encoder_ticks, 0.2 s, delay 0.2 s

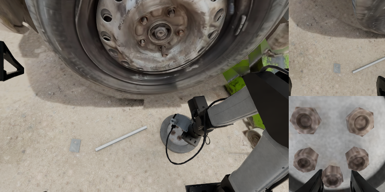R joints 5 111 29 -4 -2 -47, 225 -225 34, 7 3 -100, 79 -61 3, 33. L joints 13 77 99 -84 7 12, 275 289 454, 48 -2 -88, -2 -100 1, 98. Camera 55 7 699, 50 -7 -86, -8 -100 4
2105,3312,2381,2000,2031,1512,33,2191,2923,3173,1089,2130,2182,98

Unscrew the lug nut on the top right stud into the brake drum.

2102,3099,2435,1709,2017,1508,33,2191,2923,3173,1089,2130,2182,98
